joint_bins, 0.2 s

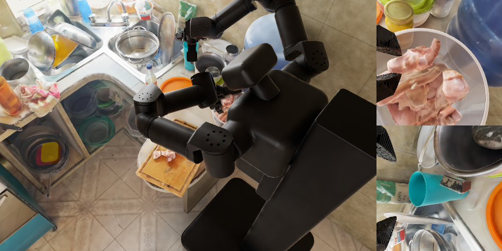R joints -121 -33 144 -99 12 29 60, 612 -337 217, 47 -50 -73, 73 68 0, 90. L joints -83 9 -105 -116 37 53 -14, 288 -194 81, 8 -51 -86, -78 51 -37, 28. Camera -212 580 1222, 39 -42 -82, -74 -68 0

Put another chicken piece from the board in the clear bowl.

128 128 128 128 128 128 128 243 128 128 128 128 128 128 128 55
